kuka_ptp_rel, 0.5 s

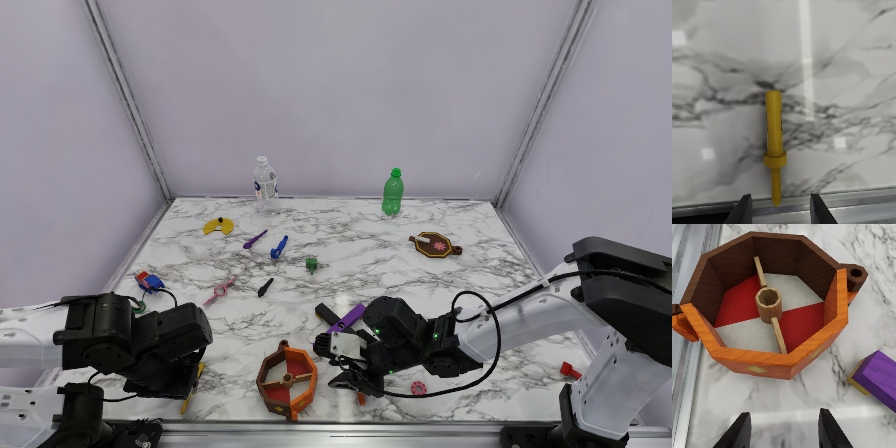R joints 68 99 39 16 -14 -12, 116 -5 43, 5 75 -66, 100 -6 0, 36. L joints -65 57 32 -58 -8 -61, 87 271 59, 19 -5 -98, -7 -100 3, 37. Camera -174 1 659, 77 -1 -64, 0 -100 1

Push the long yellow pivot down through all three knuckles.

R: GRIP(36.1)
L: PTP_REL {A1 1.28, A2 2.11, A3 -2.28, A4 3.87, A5 0.26, A6 1.22}
L: GRIP(35.6)
